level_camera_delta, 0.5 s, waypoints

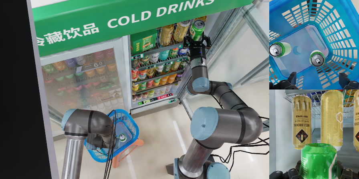R 317 929 652, 1 0 100, -100 0 1, 67. L -273 1707 246, 0 100 1, -99 1 -11, 87. Camera 1302, 0 94 34, 100 0 0

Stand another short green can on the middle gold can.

R538453524500514500479 L497572495500499500501
